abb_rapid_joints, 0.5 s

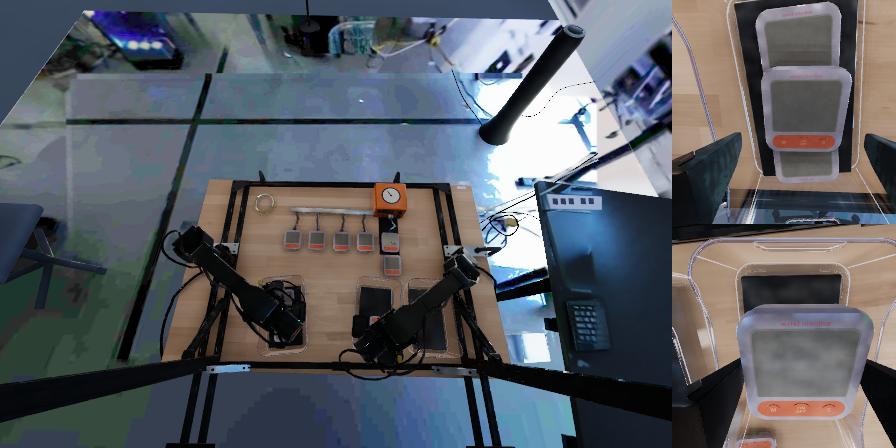R joints 37 126 124 -88 0 -48, -249 -121 145, -1 1 -100, 10 100 1, 70. L joints -38 103 84 -73 0 -128, -203 205 121, 1 1 -100, 0 -100 -1, 79. Camera -275 24 1013, 41 0 -91, 1 -100 1
T_ROB_R: MoveAbsJ [36.8,126.0,124.1,-88.1,-0.5,-48.2], vmax, fine, tool0;
T_ROB_R: g_MoveTo 69.8;
T_ROB_L: MoveAbsJ [-37.6,102.6,84.5,-73.0,0.4,-128.2], vmax, fine, tool0;
T_ROB_L: g_MoveTo 78.6;

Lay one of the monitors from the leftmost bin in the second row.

T_ROB_R: MoveAbsJ [31.8,120.3,115.2,-85.0,-1.0,-25.4], vmax, fine, tool0;
T_ROB_R: g_MoveTo 56.0;
T_ROB_L: MoveAbsJ [-36.4,103.8,77.5,-64.8,0.4,-127.5], vmax, fine, tool0;
T_ROB_L: g_MoveTo 79.8;
